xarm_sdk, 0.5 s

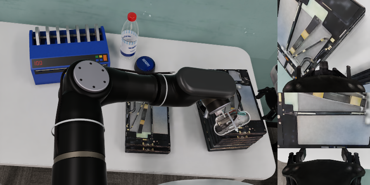R 417 -348 159, 4 18 -98, 100 1 5, 70. L 432 -175 154, 36 -39 -85, -50 69 -53, 0. Camera -4 206 932, 52 -15 -84, -7 -99 13
right.set_servo_cartesian([417.2, -347.7, 158.8, 177.3, -10.5, 91.3])
right.set_gripper_position(850)
left.set_servo_cartesian([432.1, -174.6, 153.8, -148.1, 3.1, -142.4])
left.set_gripper_position(0)

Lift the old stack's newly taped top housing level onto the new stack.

right.set_servo_cartesian([417.5, -342.1, 155.5, 177.3, -11.8, 92.2])
left.set_servo_cartesian([429.7, -186.9, 153.9, -147.1, 2.3, -142.9])
